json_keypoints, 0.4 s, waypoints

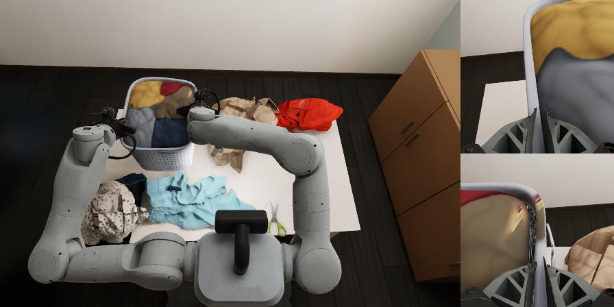R 583 156 409, 80 17 -58, 9 -98 -18, 8. L 495 416 418, 80 -2 -60, -7 -100 -5, 9. Camera -121 36 1251, 50 -1 -87, 1 -100 2
{"right": {"points": [487.6, 135.2, 477.9, 582.1, 169.8, 411.1, 584.6, 142.3, 406.1]}, "left": {"points": [398.8, 418.5, 490.0, 493.7, 401.6, 417.2, 495.7, 430.1, 418.8]}}

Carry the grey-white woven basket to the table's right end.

{"right": {"points": [446.6, 26.1, 515.9, 544.1, 51.4, 449.9, 544.6, 31.8, 446.2]}, "left": {"points": [376.5, 313.2, 521.2, 471.2, 294.5, 449.3, 474.1, 314.2, 450.7]}}
